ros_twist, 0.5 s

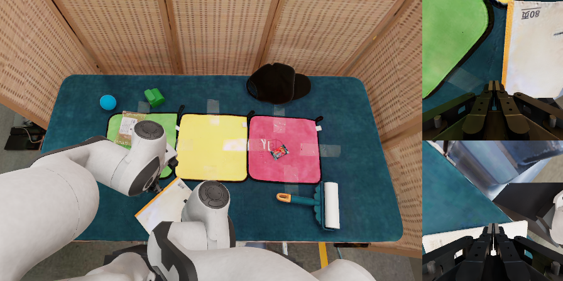R 152 57 77, -24 26 -94, -67 65 35, 1. L 283 201 80, -28 21 -94, -69 -73 4, 1. Camera 165 -23 882, 35 1 -94, 4 -100 0

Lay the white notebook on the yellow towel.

right_twist: {linear: {x: 0.000, y: -0.001, z: 0.000}, angular: {x: 0.00, y: 0.00, z: 0.00}}
right_gripper: {position: 0.000}
left_twist: {linear: {x: 0.000, y: -0.002, z: -0.003}, angular: {x: 0.00, y: 0.01, z: 0.00}}
left_gripper: {position: 0.000}
